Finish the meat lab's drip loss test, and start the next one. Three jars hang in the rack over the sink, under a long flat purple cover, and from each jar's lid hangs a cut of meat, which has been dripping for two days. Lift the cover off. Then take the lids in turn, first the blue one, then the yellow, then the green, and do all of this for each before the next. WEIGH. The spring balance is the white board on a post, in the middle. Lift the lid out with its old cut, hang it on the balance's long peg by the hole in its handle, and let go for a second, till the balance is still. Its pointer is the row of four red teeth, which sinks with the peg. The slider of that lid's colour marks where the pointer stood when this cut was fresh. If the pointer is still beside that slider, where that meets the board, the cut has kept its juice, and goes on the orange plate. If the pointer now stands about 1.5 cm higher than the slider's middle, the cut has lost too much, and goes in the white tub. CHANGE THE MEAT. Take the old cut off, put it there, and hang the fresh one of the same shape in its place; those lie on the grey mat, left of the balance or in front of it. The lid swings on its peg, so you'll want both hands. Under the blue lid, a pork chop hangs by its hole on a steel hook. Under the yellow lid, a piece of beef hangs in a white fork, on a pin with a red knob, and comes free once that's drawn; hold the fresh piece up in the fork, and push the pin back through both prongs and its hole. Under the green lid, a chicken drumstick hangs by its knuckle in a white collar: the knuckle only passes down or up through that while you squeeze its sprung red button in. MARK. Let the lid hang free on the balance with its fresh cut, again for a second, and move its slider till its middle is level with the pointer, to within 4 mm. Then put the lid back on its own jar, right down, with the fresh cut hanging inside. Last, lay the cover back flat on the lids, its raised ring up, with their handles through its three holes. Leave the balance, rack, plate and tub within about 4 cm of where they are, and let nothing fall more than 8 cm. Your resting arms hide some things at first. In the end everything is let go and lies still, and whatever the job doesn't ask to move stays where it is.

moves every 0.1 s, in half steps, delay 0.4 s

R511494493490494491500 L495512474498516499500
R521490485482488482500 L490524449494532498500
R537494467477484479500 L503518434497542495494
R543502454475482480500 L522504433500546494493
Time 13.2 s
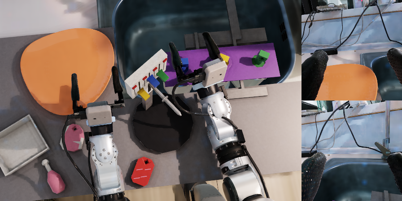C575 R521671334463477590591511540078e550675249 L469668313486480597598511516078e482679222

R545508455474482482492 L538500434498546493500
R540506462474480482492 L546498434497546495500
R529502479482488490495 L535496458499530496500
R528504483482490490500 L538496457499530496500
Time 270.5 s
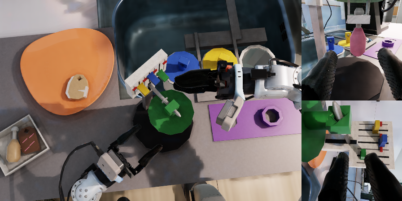C575 R511643298401514504486401502022e581638264 L499676278574489566566499425053e461673203

R500486506
R500486506
R501486504
R501486504
R501486504
R501486504
R501486504
R500486506
R501486504
R501486504
R501486504
R501488504
R501488504
R501486504
R501486504
R501488504
R501488504
R501488504
R501488504
R501488504
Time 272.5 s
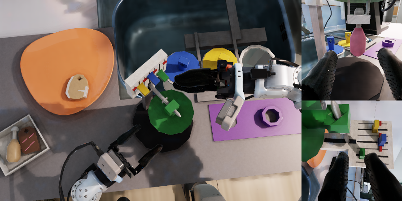C575 R511643299401514504486401502022e581637264 L499676278574489566566499425053e461673203

R501488504
R501490504
R501492502
R501494502
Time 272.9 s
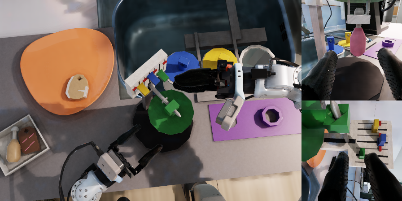C575 R511642299401513504487401502022e581637264 L499676278574489566566499425053e461673203

R499494502
R499496502
hold
hold
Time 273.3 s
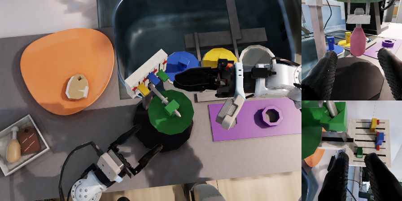C575 R511642299401513505487401501022e581637264 L499676278574489566566499425053e461673203

R485494500
R473494500
R466496501
R468502501
R479504500
R490506499
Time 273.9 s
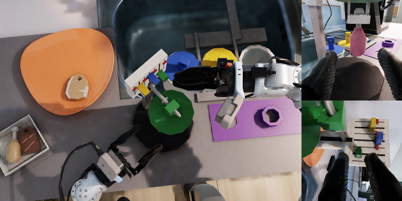C575 R509641299401512505488401501022e580637265 L499676278574489566566499425053e461673203

R496504499501500498486
R496504499501498498486
R496504499500498500494
hold
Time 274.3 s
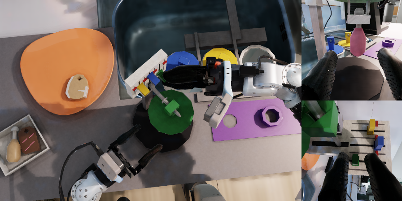C575 R506640300401511505489401501022e579638266 L499676278574489566566499425053e461673203

hold
hold
R497492497
R499482498
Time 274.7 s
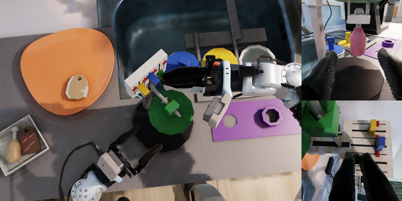C575 R505641300401512505488401501008e578638266 L499676278574489566566499425053e461673203

R499472498
R499464498
R499464498
R499464498
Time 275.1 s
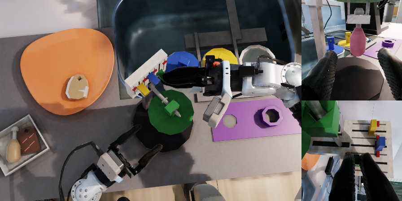C575 R505640300401513505487401501008e578637266 L499676278574489566566499425053e461673203

R501474498
R501484498
R501490498
R499492498
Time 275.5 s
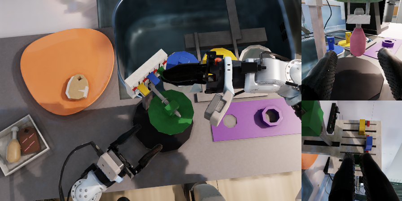C575 R505636300401513505487401501008e578636266 L499676278574489566566499425053e461673203

R501492498
R501492498
R501492498
R501492498
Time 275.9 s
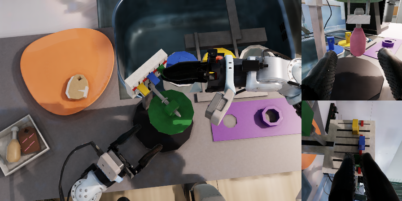C575 R505635300401513505487401501008e578635266 L499676278574489566566499425053e461673203

R499492498
R501494498
R500496500
hold
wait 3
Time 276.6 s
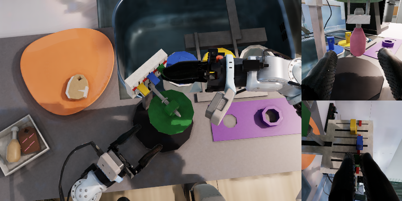C575 R505634300401512505488401501008e578635266 L499676278574489566566499425053e461673203

R499498498500500500512
R499500498500500500512
R500502500500500500506
hold
R501502502
hold
R530502498497502497531
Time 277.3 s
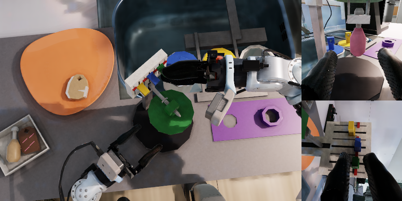C575 R505633299401512504488401501019e578634266 L499676278574489566566499425053e461673203

R562502495494502498531
R556504494494500498517
R533518487482500497500
R522530483473504494500
R520538483462506493500
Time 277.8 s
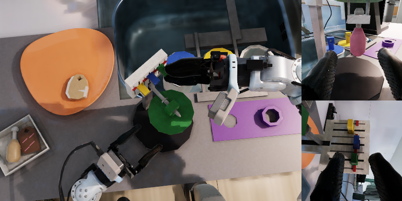C575 R510633299401512506488401502047e580634265 L499676278574489566566499425053e461673203

R511538483459506492500
R508534486458506494500
R508530488459506492500
R509528490457508491500
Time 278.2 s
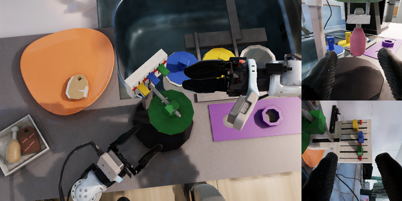C575 R515635297401514505486402512049e585633261 L499676278574489566566499425053e461673203

R509526492457508491500
R509524492457508491500
R506524493457508491500
R508522494459508492500
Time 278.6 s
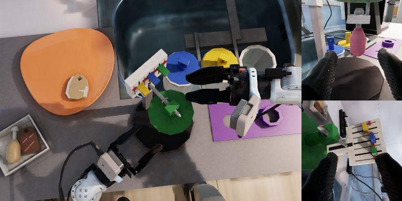C575 R516640294402520505483409538049e588632258 L499676278574489566566499425053e461673203

R506520493459506492500
R507518496459506492500
R507518496459508492500
R507518496459508492500
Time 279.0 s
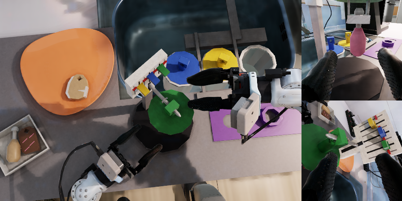C575 R517642293403525503482422560049e589630257 L499676278574489566566499425053e461673203

R506518493459508490500
R506518493459506490500
R508520494457506489500
R507520496457506491500
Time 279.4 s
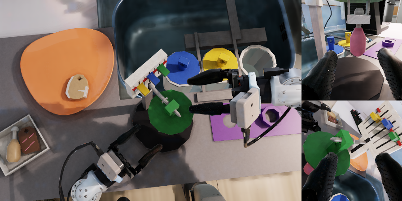C575 R518644292404529500482439577049e589629256 L499676278574489566566499425053e461673203

R508518494459508492500
R506518493459508492500
R506518493459506490500
R504518495461506491500
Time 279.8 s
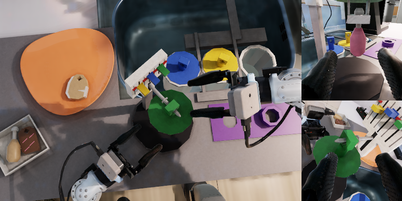C575 R518646291405532496482457589049e590628256 L499676278574489566566499425053e461673203

R504518493461506491500
R499518496469506493500
R495518496477504493500
R492518498483502495500
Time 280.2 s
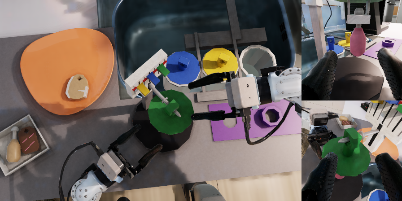C575 R519648289407535491484483597049e589628256 L499676278574489566566499425053e461673203

R498512501490502497500
R501510502495502496500
R503506503
R503506503
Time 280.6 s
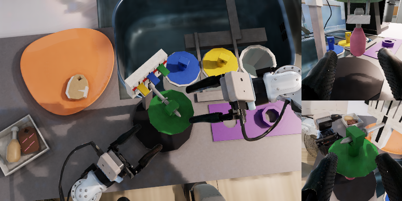C575 R518649288407536488486498599049e588627257 L499676278574489566566499425053e461673203

R503506503
R503506503
R502506501
R502506501
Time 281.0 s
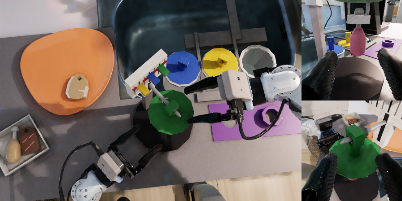C575 R517650288408536487486501599049e588628258 L499676278574489566566499425053e461673203

R502506501
R504506501
R504506501
R502506501
R502506501
R502506501
R502506501
R502506501
R502506501
R504506501
R504504501
R502504501
R501504502
R502504501
R502502501
R504502501
R504504501
R488508499
R476512495
R475512493
R479512494
R480512496
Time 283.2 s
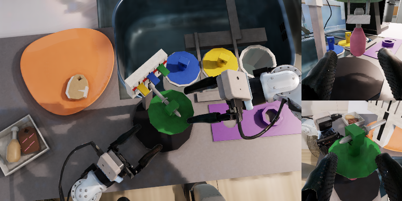C575 R517651288408536487487501599049e588628258 L499676278574489566566499425053e461673203

R482510497
R490506497
R490506497
R488506499
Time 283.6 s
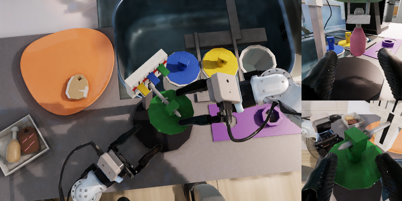C575 R513652287408536487487502599049e586629259 L499676278574489566566499425053e461673203

R484508497
R488506499
R494504500
R496502499
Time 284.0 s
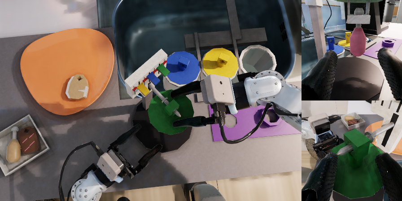C575 R510653287408536487487502599049e585630261 L499676278574489566566499425053e461673203

R498500499502500501460
R498500499502500501460
R499500498502500501474
R500500500502500499490
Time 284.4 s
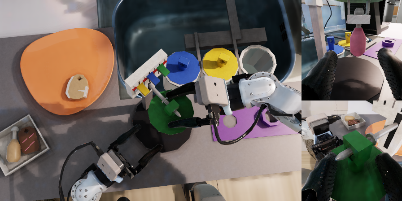C575 R508654287408536487487502599049e584630262 L499676278574489566566499425053e461673203

R501500498502498499490
R501500498502498499490
hold
hold
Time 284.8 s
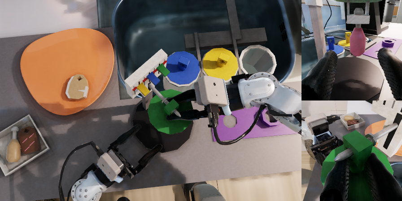C575 R508654287408536488488502599020e584630262 L499676278574489566566499425053e461673203

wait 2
R510496488
R519492477
R526488468
R526486468
R531486472497504503490
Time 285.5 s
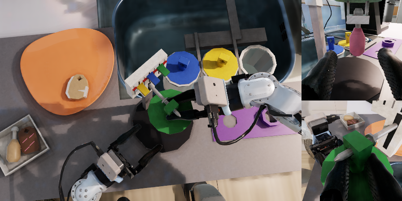C575 R508654287408537488488501599020e585630261 L499676278574489566566499425053e461673203

R537490473497506503490
R544488507498514506490
R544480534498518506490
R539480545498520506490
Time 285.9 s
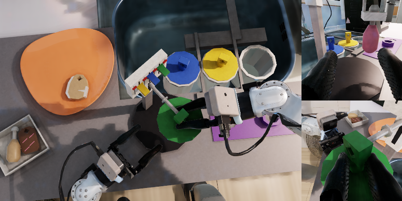C575 R514653281408538488487500599020e589627255 L499676278574489566566499425053e461673203

R545482553499524504490
R550482557499526504490
R545484553499524504490
R547482553499524504490
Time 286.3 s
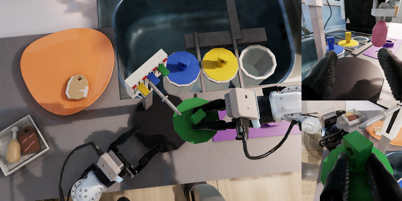C575 R521651283408538495495501600020e593625250 L499676278574489566566499425053e461673203

R552482557499526504490
R549484552499524504490
R551482555499524504490
R553480560499526504490
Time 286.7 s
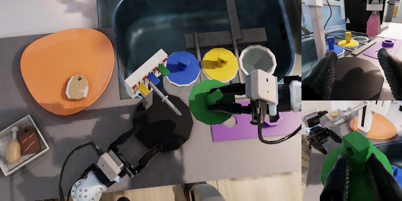C575 R530649292408537508509501600020e593624248 L499676278574489566566499425053e461673203

R547482553501524504490
R549480554501526504490
R552480557501528504490
R546482549501524504490
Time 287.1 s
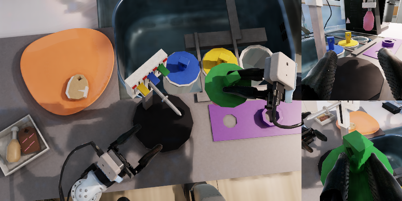C575 R539647302410537521523502597020e593624248 L499676278574489566566499425053e461673203

R545488547501526502490
R548494548501530502490
R552502551501536502490
R550506548501538504490
